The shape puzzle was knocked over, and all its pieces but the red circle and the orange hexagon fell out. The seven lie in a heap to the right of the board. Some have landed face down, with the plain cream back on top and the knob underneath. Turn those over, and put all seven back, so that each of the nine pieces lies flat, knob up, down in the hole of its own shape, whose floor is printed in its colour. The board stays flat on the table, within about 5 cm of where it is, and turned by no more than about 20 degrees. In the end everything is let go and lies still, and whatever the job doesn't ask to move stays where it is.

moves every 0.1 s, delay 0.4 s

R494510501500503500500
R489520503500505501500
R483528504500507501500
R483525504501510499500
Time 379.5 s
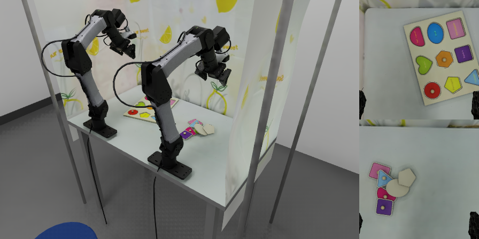C533 R539619507528587540580502440094 L432618588531587539578500438094

R486523504502512498495
R488523504502513497495
R489524504502514498488
R489524504502514498491
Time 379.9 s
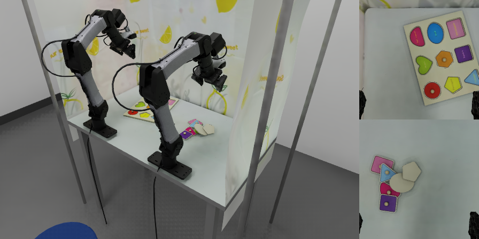C533 R535627508525589537579504438094 L432618588531587539578500438094

R489524504502514498487
R489524504502514497491
R489524504502515497487
R490525504502515498491
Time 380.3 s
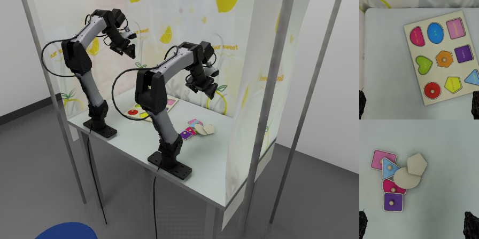C533 R528637510527590534574504433083 L432618588531587539578500438094

R490525503502515498487
R490525503502515498491
R489525503503515497487
R489525503503515497491
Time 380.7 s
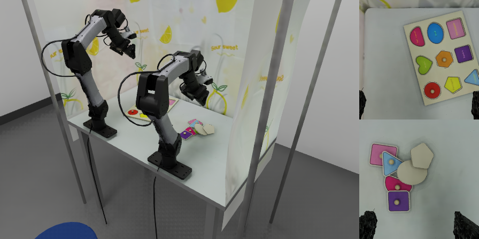C533 R522647511529591530568503427067 L432618588531587539578500438094

R489526503502515498492
R489525504502515498500
R489528504501515498500
R488530503500514498500
